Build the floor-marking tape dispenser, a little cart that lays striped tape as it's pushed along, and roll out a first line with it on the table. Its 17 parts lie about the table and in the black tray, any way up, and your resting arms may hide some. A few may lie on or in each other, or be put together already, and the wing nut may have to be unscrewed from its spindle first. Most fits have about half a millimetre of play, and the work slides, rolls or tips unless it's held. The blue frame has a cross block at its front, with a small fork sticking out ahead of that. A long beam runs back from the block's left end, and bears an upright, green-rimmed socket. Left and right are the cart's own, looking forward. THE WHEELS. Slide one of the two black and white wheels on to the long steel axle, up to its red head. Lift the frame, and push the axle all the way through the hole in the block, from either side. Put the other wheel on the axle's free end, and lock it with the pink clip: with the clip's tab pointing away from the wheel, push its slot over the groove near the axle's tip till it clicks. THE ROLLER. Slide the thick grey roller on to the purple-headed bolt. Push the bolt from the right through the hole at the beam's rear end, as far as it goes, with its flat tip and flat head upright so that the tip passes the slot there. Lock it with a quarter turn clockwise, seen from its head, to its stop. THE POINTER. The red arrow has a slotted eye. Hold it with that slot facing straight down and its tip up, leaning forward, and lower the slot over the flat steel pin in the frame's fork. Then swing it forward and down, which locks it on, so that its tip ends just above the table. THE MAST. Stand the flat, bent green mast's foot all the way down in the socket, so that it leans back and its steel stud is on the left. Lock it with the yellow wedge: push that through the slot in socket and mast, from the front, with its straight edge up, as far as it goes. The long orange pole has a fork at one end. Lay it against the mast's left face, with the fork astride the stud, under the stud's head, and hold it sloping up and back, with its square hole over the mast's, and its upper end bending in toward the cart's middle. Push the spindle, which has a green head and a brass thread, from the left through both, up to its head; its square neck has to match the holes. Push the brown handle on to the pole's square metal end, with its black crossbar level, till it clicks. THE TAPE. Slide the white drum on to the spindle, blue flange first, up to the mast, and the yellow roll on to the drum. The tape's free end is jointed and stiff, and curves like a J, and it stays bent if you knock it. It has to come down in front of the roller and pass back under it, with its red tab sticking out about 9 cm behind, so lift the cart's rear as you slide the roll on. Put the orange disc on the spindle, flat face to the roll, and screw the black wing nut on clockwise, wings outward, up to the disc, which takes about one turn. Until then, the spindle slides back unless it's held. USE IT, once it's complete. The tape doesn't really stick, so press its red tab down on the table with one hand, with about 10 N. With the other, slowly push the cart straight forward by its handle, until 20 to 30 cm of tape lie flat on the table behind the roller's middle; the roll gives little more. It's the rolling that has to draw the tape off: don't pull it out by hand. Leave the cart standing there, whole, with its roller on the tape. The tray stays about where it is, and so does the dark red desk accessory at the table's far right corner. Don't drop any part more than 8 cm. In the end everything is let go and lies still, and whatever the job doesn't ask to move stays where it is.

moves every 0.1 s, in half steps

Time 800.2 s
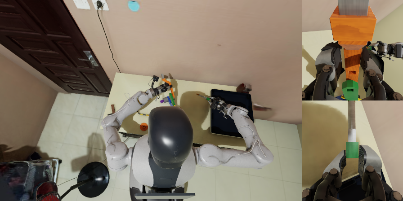C570 R613773356434544561539450577020e647710247 L538755377589501545531427440027e427746292

R437494545511466492490
R435494545511464492490
R433494545513464491490
R433494545512464490490
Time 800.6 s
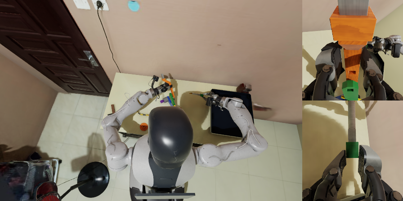C570 R601773364423544547515441580020e645711262 L538755377589501545531427440027e427746292

R435494545510464490490
R436492547511466492490
R433494545513466491490
R435494543513466491490
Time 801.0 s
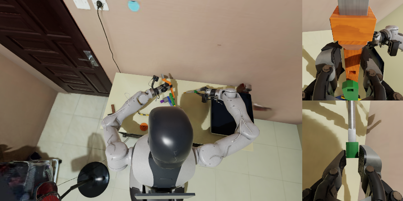C570 R590771371417545532495436576020e640712277 L538755377589501545531427440027e427746292

R459498528507480495490
R464498527505482495490
R466500525505480493490
R460496526507480495490
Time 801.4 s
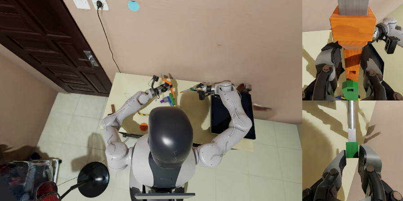C570 R581771377414548520479432570020e632713289 L538755377589501545531427440027e427746292

R471498518506486497490
R478500510504492497490
R478502504502494498490
R480500502
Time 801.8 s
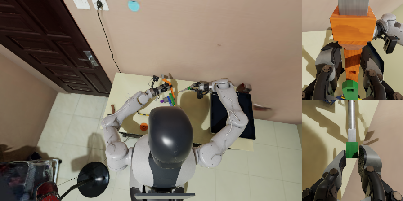C570 R577770378414549516473431567020e628713294 L538755377589501545531427440027e427746292

R482500501502496498490
R486500501
R486500501502496498490
R486500503
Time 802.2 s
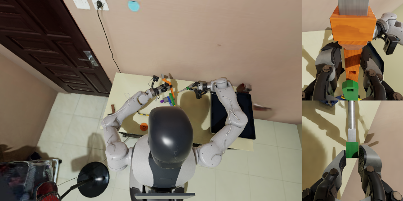C570 R574770378414550514471431566020e628712294 L538755377589501545531427440027e427746292

R486500503500496500490
R488500502
R494502501
hold
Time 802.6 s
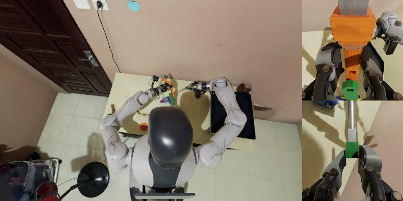C570 R573770378414549513470431566020e627712296 L538755377589501545531427440027e427746292

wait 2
L499504496
L498510492
L496512489498500500490
L496512489
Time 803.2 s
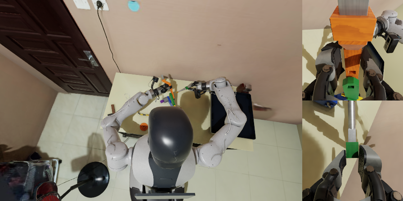C570 R573770378414549513470431566020e626712296 L538757376589501545531426440027e426747291

L500510490
L504510489
L504508491
L504508491
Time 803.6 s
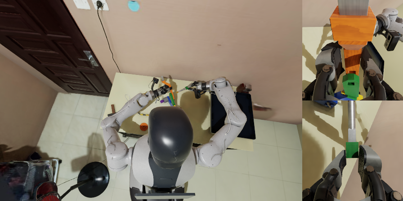C570 R573770378414550513470431566020e626712296 L538759374589501545531426440027e426747290

L504508489
L504508491
L501506496
hold
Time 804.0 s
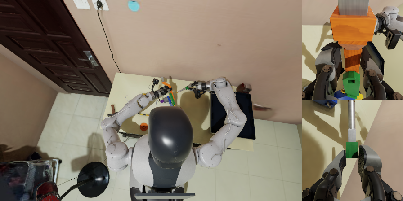C570 R573770378414550513470431566020e626712296 L539760373589501545531426440027e426748289

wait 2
L503504495
L504508491
L504506491
L504506491
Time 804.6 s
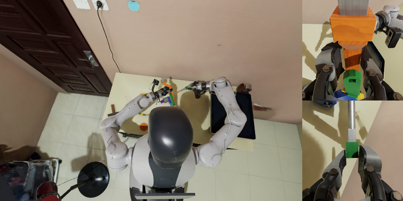C570 R573770378414550513470431566020e626712296 L539761372589501545531426440027e426749289

L504508491
L504508491
L503502495
hold
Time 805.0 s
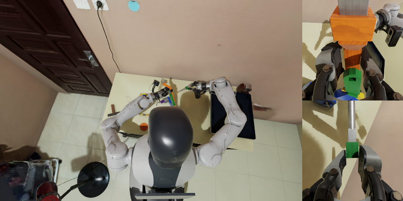C570 R573770378414550513470431566020e627712295 L540762370589501545531426440027e426749288

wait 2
R488500490
R474500481500502502490
R471496477
R476494482499502504490
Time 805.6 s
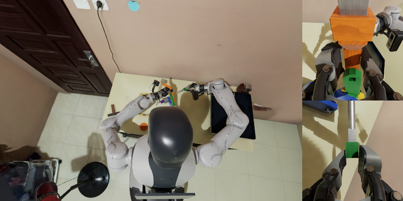C570 R568771375414549514472431566020e629712293 L540762370589501545531426440027e426749288

R481494487
R484496489
R486496490
R487496494
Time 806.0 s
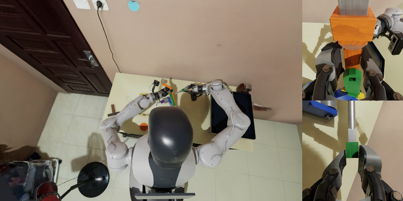C570 R565771373414548514472431567020e630712291 L540762370589501545531426440027e426749288

R489496496
R491496496495500497490
R491496494489498494490
R489494496491498496490
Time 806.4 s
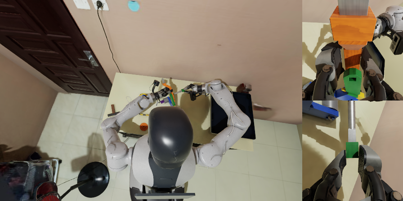C570 R564771373415551513471435570020e630711292 L540762370589502545531426440027e426749288

R487494496482498491490
R487496494471496487490
R485494497466494484490
R485494497466496484490
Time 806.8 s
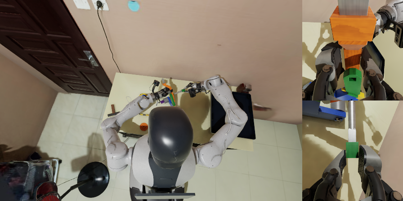C570 R564771373421561501466455582020e625708297 L540762370589502545531426440027e425749288

R485494497482496491490
R485496497496496499490e485486515
R487498494e491490508
R489496494
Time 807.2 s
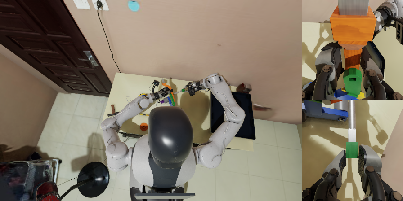C570 R564771373423563498464460584020e622706300 L540762370589502545531426440027e425749288

R487496494
R487496494
R489496494
R489496494
R487496494514496510490
R489496494530496517490
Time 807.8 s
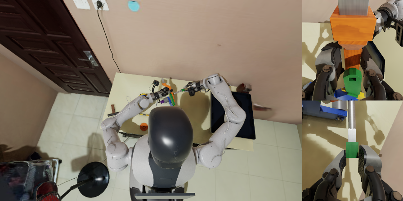C570 R564771374421561502465452580020e624707298 L539762371589502545532426440027e425749288

R490498490532498520490
R491498487533500522490 L504500497
R492498489533498522490
R492496489532498520490 L504500497
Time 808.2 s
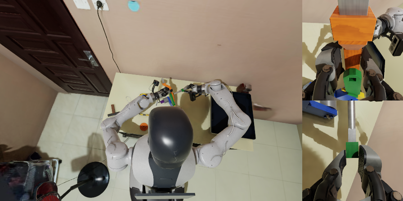C570 R564771374414548517473429565020e631711291 L539762371589502545532426440027e425749288

R492496489534498520490
R492496489534498520490
R492496489523498516490
R490498490514498511490
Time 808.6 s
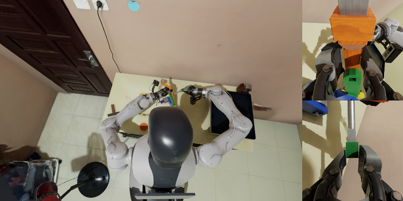C570 R564771373410534526481414548020e634714287 L539762371589501545532426440027e425749288

R490496492494496499490
R490496492471496489490
R489492494466496484490
R487492496466496484490
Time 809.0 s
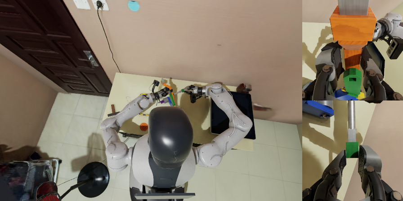C570 R564771373413546518475427564020e632712289 L540762370589502545531426440027e425749288

R487492496482496491490
R487492496496494499490
R489494494e495490507
R489494494
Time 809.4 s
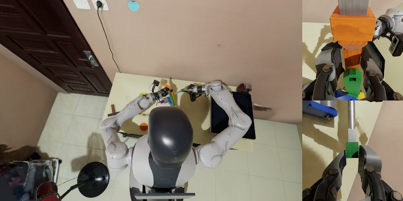C570 R564771373414549515473431567020e631710291 L540762370589502545531426440027e425749288

R489494494
R489494494
R489494494
R489494494
R496494499
R505494503
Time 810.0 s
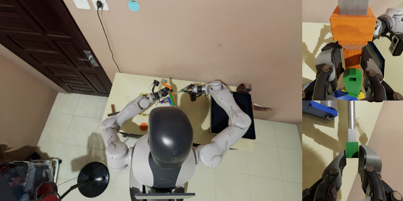C570 R564771373414549514472431567020e630710292 L540762370589501545531426440027e425749288

R501496504
R499500504
R498502498
hold
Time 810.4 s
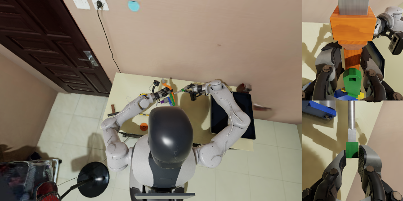C570 R564771374414548514472431567020e630710292 L540762370589501545531426440027e426749288

R499500496
R501500496
R501498496
R501496496
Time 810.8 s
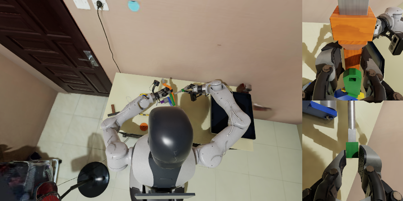C570 R564771373414548514472431567020e630710292 L540762370589501545531426440027e426749288

R500494498
R500492500
R499494504
R497496507
